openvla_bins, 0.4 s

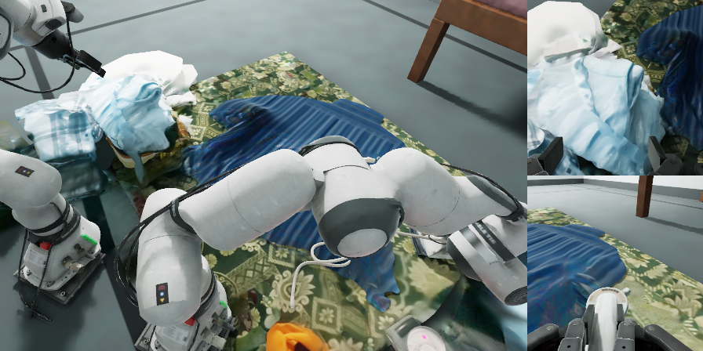R 547 87 901, 8 -45 89, 100 6 -5, 27. L -496 -302 847, 19 19 96, 91 33 -25, 89. Camera 881, 0 -63 -78

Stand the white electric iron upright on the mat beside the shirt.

128 125 126 130 128 128 172 128 128 128 128 128 128 255
